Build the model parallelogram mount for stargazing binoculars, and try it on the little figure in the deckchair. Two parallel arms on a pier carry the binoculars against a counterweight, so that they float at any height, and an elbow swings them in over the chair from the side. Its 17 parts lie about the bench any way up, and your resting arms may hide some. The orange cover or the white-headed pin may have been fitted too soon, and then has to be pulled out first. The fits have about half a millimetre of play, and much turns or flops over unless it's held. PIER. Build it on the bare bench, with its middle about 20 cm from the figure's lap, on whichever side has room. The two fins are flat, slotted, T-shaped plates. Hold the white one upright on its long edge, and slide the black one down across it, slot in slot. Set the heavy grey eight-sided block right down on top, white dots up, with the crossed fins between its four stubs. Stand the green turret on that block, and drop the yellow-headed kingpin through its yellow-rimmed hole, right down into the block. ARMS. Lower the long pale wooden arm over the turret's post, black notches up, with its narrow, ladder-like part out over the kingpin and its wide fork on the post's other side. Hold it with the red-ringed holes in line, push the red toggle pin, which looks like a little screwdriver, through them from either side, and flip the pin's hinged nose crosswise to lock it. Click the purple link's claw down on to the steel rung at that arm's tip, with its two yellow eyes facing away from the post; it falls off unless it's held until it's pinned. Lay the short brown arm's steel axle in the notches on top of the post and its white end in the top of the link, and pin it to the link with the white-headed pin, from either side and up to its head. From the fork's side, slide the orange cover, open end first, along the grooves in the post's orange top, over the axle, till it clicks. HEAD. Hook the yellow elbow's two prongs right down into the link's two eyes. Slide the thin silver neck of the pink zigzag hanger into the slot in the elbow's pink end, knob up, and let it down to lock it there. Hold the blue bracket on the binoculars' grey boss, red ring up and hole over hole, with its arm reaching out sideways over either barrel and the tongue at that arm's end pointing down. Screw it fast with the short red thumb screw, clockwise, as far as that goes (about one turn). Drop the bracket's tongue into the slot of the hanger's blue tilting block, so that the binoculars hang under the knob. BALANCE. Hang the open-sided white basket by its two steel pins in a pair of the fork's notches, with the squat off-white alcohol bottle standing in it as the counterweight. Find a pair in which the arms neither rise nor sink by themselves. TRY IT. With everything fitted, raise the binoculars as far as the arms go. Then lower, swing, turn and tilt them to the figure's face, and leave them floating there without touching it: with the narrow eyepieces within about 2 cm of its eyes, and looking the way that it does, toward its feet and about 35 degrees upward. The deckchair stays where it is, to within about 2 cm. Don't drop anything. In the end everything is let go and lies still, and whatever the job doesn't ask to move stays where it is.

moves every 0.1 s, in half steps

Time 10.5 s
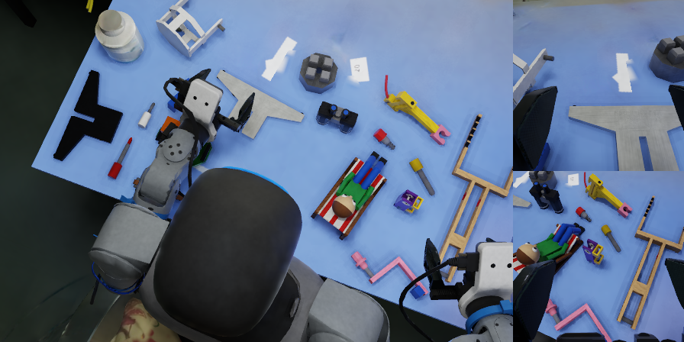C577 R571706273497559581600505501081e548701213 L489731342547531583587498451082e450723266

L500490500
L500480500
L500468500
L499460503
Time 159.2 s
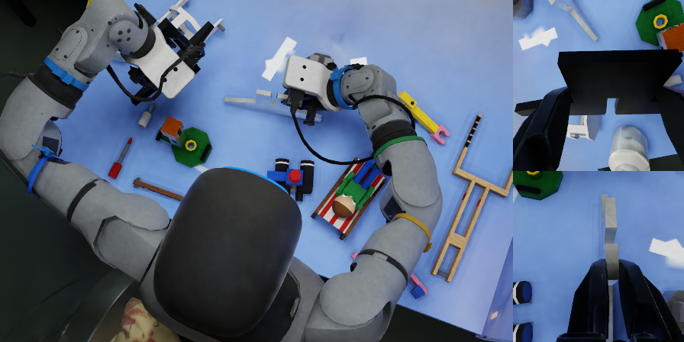C577 R511735336431570514520500598008e550688286 L471709337537593497431526433060e427679303

L577478497461468467490e527502529
L578492499463468466490e523502524
L578502499462468464490
L586520498459466461490
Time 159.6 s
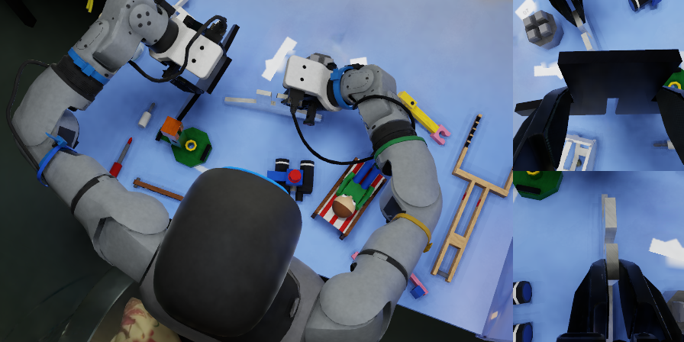C577 R511735336431570514520500598008e550688286 L485710336557581485450520416060e432682308

L594522502460464459490
L590524503461466460490
L582520504464468464490
L568512506473474469490
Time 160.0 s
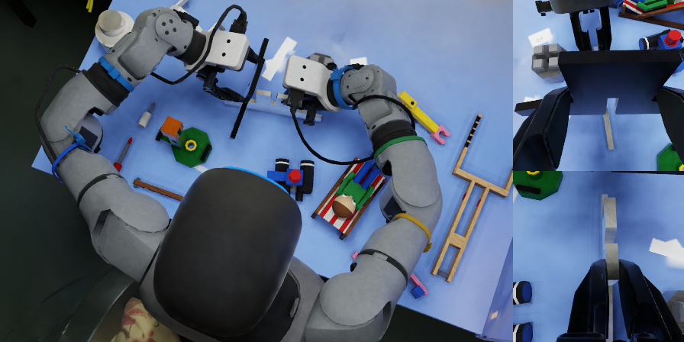C577 R511735336431570514520500598008e550688286 L500717336575563480471505405060e437691310

L557506506478478474490
L543496509488484479490
L532492506492488484490
L519486506499494490490
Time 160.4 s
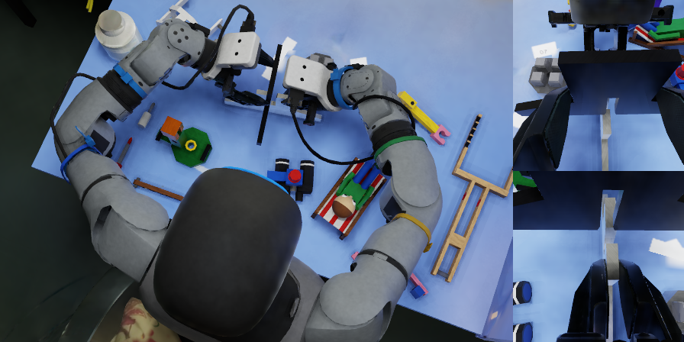C577 R511735336431570514520500598008e550688286 L506720336583553483481498402060e439695309

L512486504502498493490
L508486504
L507484502
L505484502
L505484502
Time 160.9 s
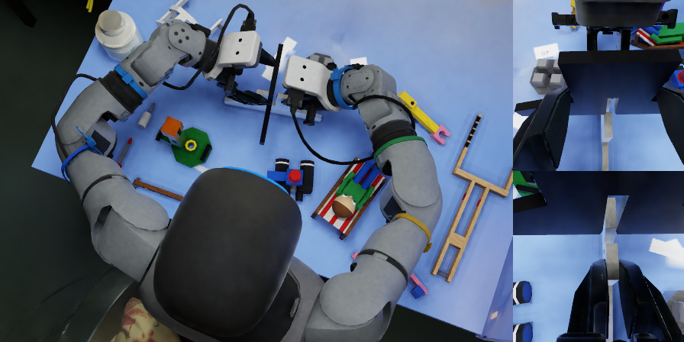C577 R511735336431570514520500598008e550688286 L506719336584552483482498402060e440696309

L506486500
L504488501
L504492501
L503494501
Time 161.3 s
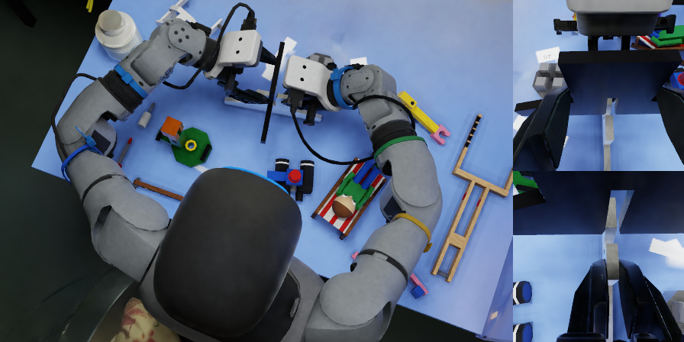C577 R511735336431570514520500598008e550688286 L507718337584552484481499402060e440696309

L502496499
hold
hold
hold
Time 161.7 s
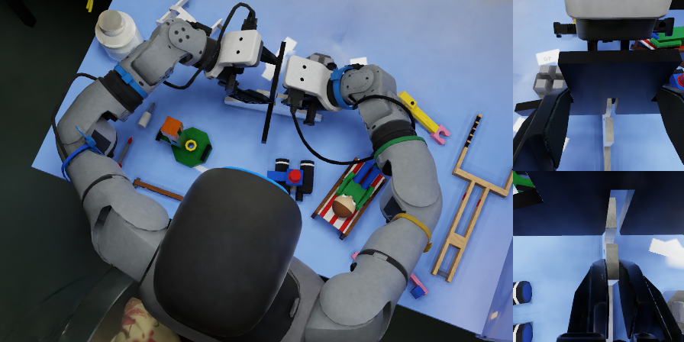C577 R511735336431570514520500598008e550688286 L507718336584551483481500402060e440696309

hold
L499502503
L499506503501500497490
L499508503501500496490
L499510503501498496490
L498508501
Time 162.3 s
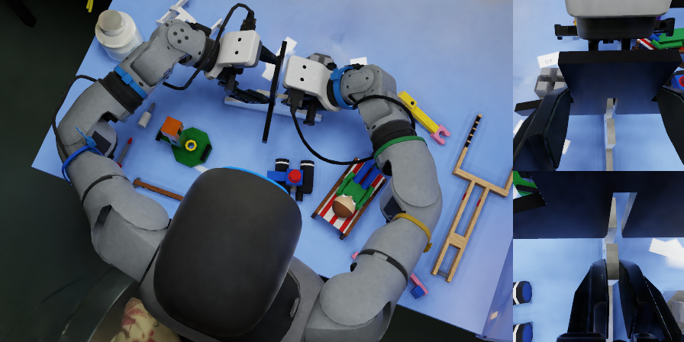C577 R511735336431570514520500598008e550688286 L507718337586549484481501402060e440696309

L498506501
L498506501
L498506501
L498506501
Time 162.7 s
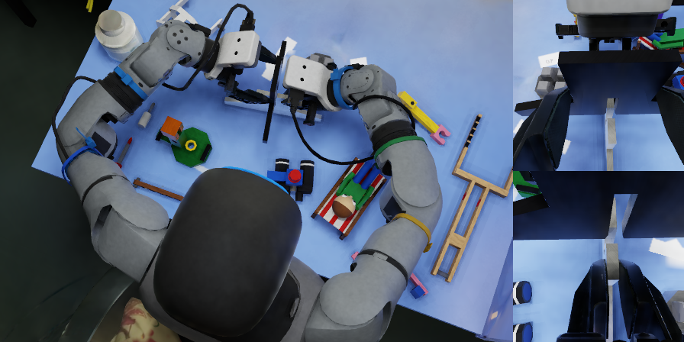C577 R511735336431570514520500598008e550688286 L507718337586549484481501402060e440696309

L498504501
hold
hold
hold
L499506498499502498490
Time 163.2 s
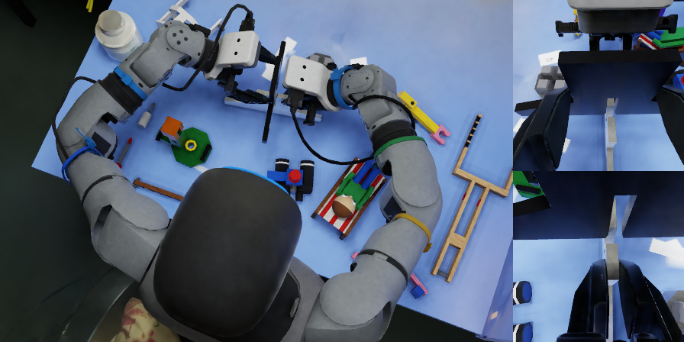C577 R511735336431570514520500598008e550688286 L507719337586549484481501402060e440697309

L499510498
L500514500
L500516500
L500514500
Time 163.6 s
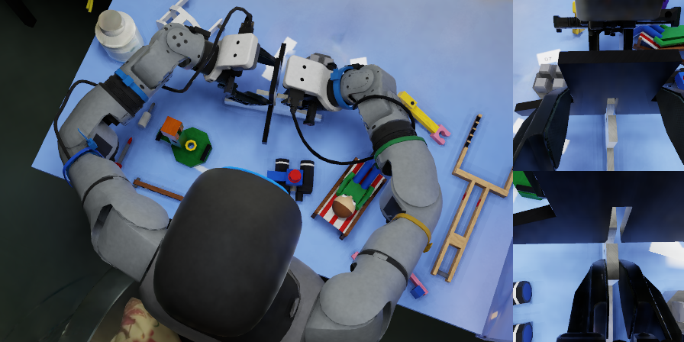C577 R511735336431570514520500598008e550688286 L507721337586548484481501402060e440698308

L500516500
L501518497
L499518498
L499518498
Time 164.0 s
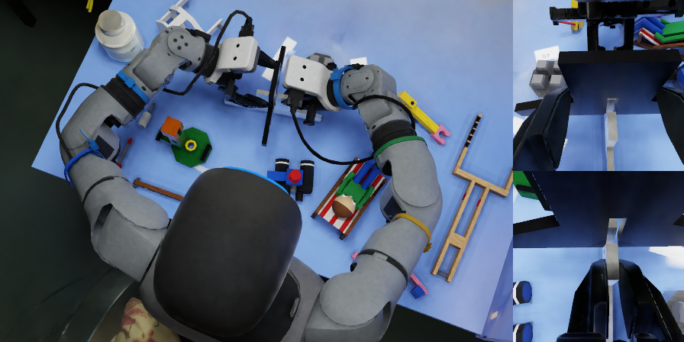C577 R511735336431570514520500598008e550688286 L507723337586548484481501402060e440699308

L500518500
L499520498
L499520498
L501520497
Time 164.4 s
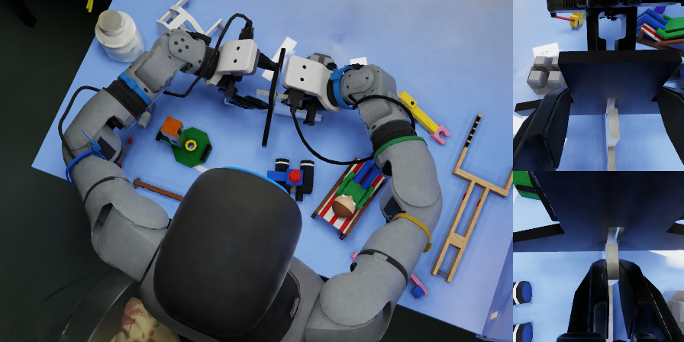C577 R511735336431570514520500598008e550688286 L507726337586548484481501402060e441700308

L501518497
L499518498
L499518498
L499518498
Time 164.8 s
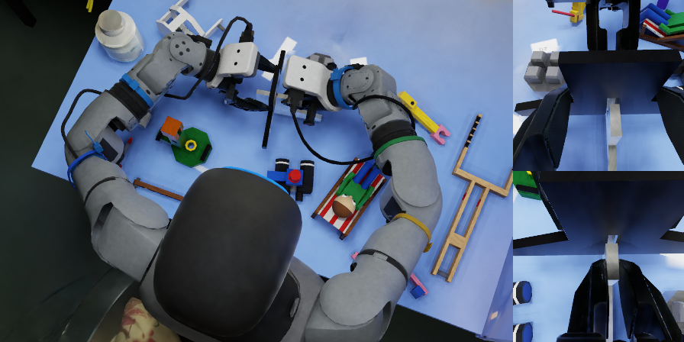C577 R511735336431570514520500598008e550688286 L507728337586548484481501402060e441701307

L499518498
L499522498
L501524497
L499526496
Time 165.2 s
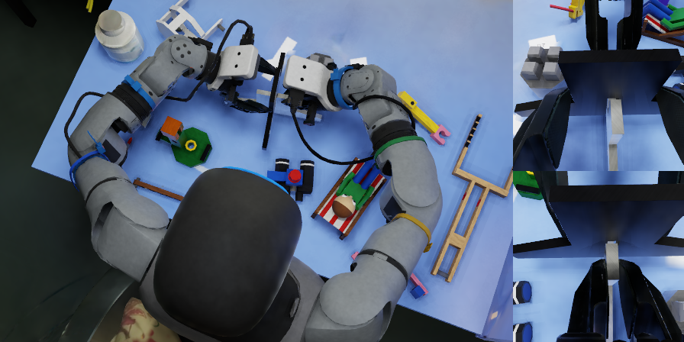C577 R511735336431571514520500598008e550688286 L507731337586548484481501402060e442702307

L499522498
L499520498
L499520498
L499518498
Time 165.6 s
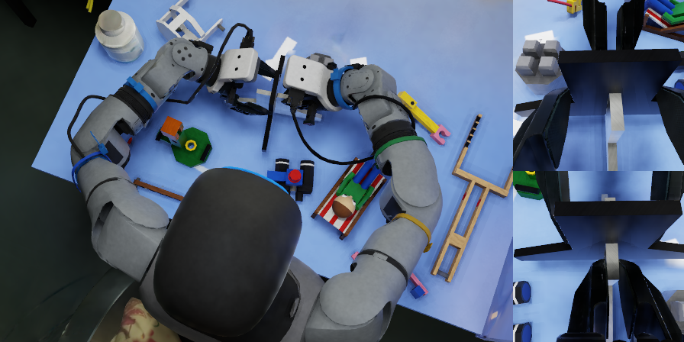C577 R511735336431571515520499598008e550688286 L507733337586548483481501402060e443703307

L499518498
L499520498
L499520498
L499520498
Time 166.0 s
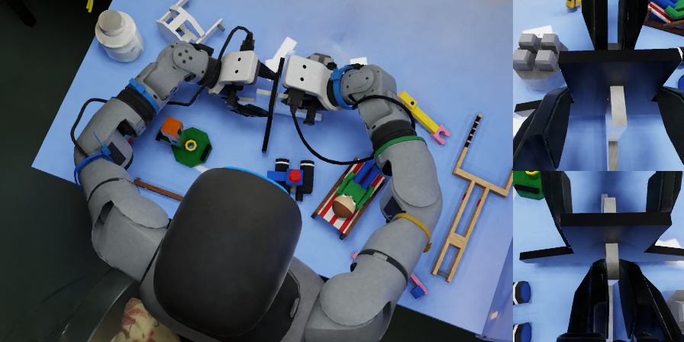C577 R511735336431571515520499598008e550688286 L507736337586548484481501402060e444704306

L499518498
L499520498
L499518498
L499520498
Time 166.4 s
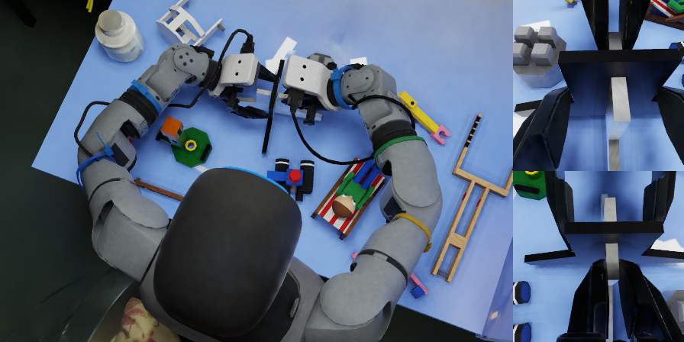C577 R511735336431571515520499598008e550688286 L507738337586548483481501402060e445705306

L499520498
L499516498
L499516498
L499516498
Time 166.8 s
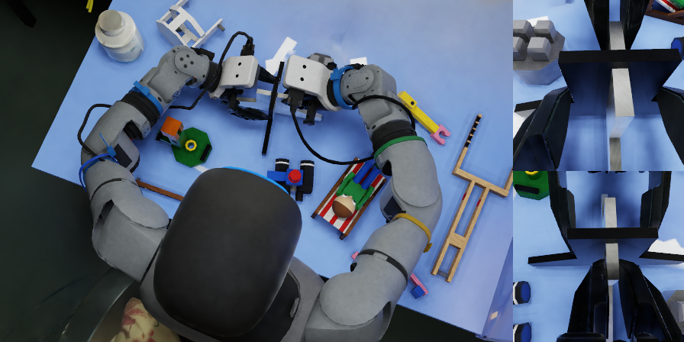C577 R511735336431571515520499598008e550688286 L507740337586548483481501402060e446706306

L499516498
L499514498
L500500500500500500490
hold
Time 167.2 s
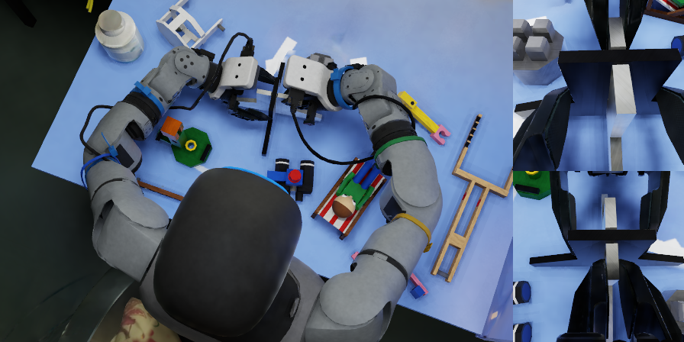C577 R511735336431571515520499598008e550688286 L507741337587547483480501402060e447706306

hold
hold
hold
L500502500500500500516
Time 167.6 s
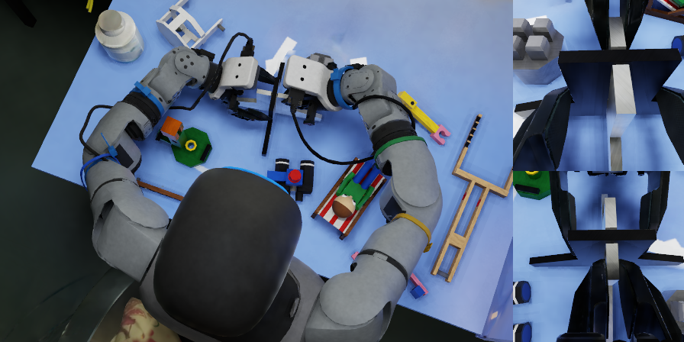C577 R511735336431571515520499598008e550688286 L507741337587547483480501402060e447706306

L500502500500500500516
L500502500500500500514
L499502496
hold
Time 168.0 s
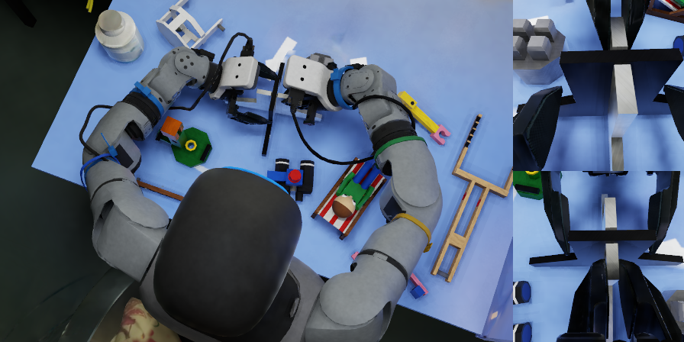C577 R511735336431571515520499598008e550688286 L507741337587547484481502402074e447706306

hold
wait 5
R500502500500500500514
R500502500500500500514
R500500500500500500511
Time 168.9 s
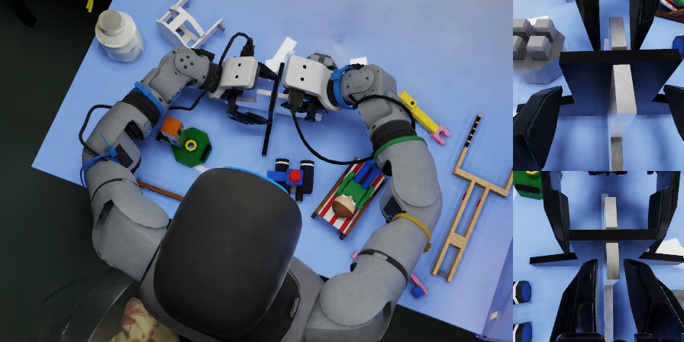C577 R511736336431571515520500598020e550688286 L507741337587547484481502402074e446706306

hold
hold
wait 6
R508494499500500500540 L492496503
R514486497500500500540 L484492503
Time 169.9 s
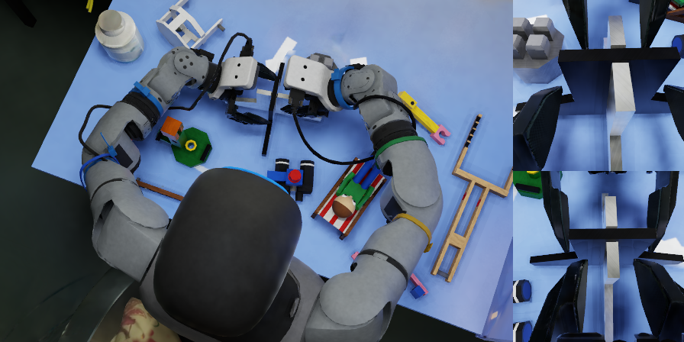C577 R512735336431571515520500598044e551688285 L507741337586547483480501402074e446706306

R520480495500500500540 L477488506
R520474495501500502527 L475484508
R521472499501504504514 L474480509
R524472502502508506500 L471478508
